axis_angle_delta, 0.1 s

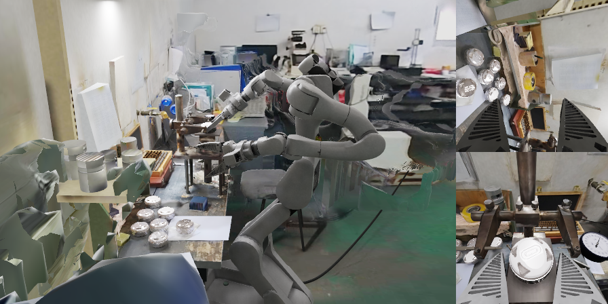R 549 -216 359, 72 19 -67, 26 -97 1, 104. L 364 252 362, 94 -2 -35, 35 -3 94, 119. Camera -328 1662 974, 36 -87 -34, -92 -38 0

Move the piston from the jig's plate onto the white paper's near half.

right position: 0.0 0.0 0.0; gripper: 10.3
left gripper: 11.9
